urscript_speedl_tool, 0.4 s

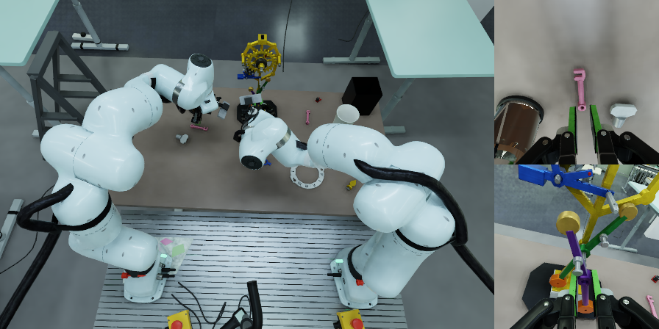R 59 889 712, 10 32 94, 95 -30 0, 19. L -196 985 698, -17 98 3, -19 -1 -98, 20. Camera 1050, 1 90 44, 100 -1 0

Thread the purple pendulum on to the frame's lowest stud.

speedl(in_tool([0.007, 0.001, 0.023, 0.00, 0.00, 0.00]), a=5) # right
rq_move(255) # right
speedl(in_tool([0.000, 0.000, 0.000, 0.00, 0.00, 0.00]), a=5) # left
rq_move(197) # left
